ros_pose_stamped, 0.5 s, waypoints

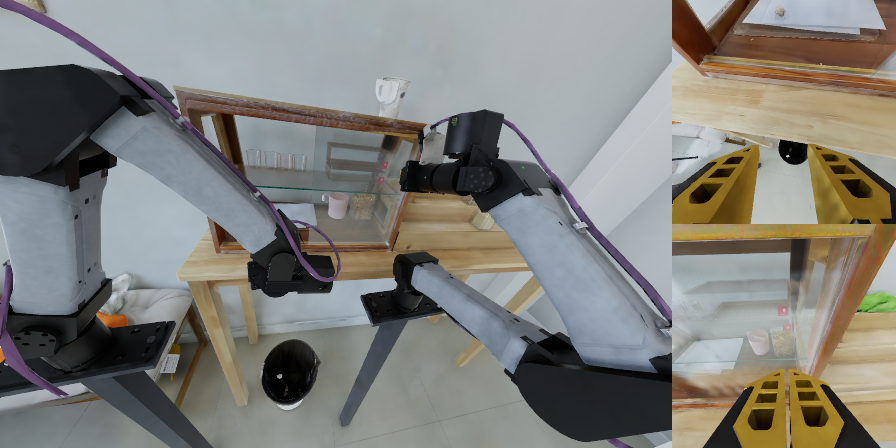R 173 -325 284, 95 -9 -29, -10 -100 0, 0. L 128 19 34, 77 10 -63, 11 -99 -3, 44. Camera -246 -9 409, 81 -28 -52, -24 -96 13
right_pose: {position: {x: 0.1735, y: -0.3245, z: 0.2840}, orientation: {x: 0.802, y: -0.040, z: 0.596, w: 0.028}}
right_gripper: {position: 0.0000}
left_pose: {position: {x: 0.1280, y: 0.0192, z: 0.0342}, orientation: {x: -0.902, y: -0.045, z: -0.427, w: 0.036}}
left_gripper: {position: 0.0437}

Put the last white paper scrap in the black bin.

right_pose: {position: {x: 0.1735, y: -0.3246, z: 0.2839}, orientation: {x: 0.801, y: -0.040, z: 0.596, w: 0.028}}
left_pose: {position: {x: 0.2125, y: 0.0285, z: 0.0692}, orientation: {x: -0.840, y: 0.020, z: -0.541, w: -0.028}}
left_gripper: {position: 0.0444}
